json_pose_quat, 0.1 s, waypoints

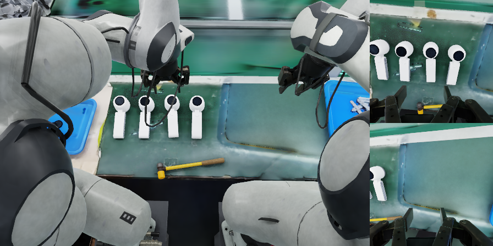R 378 -313 231, 0 17 -98, 1 -98 -17, 53. L 383 74 222, 0 0 -100, 8 -100 0, 71. Camera -99 -5 907, 47 3 -88, 2 -100 -2
{"right": {"position": [0.378, -0.313, 0.231], "rotation": [0.088, -0.996, -0.004, -0.001], "gripper": 0.053}, "left": {"position": [0.383, 0.074, 0.222], "rotation": [0.001, -0.999, -0.042, 0.001], "gripper": 0.071}}

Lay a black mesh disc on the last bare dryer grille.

{"right": {"rotation": [0.089, -0.996, 0.000, 0.002], "gripper": 0.054}, "left": {"position": [0.382, 0.074, 0.223], "rotation": [-0.001, -0.999, -0.044, -0.002], "gripper": 0.070}}
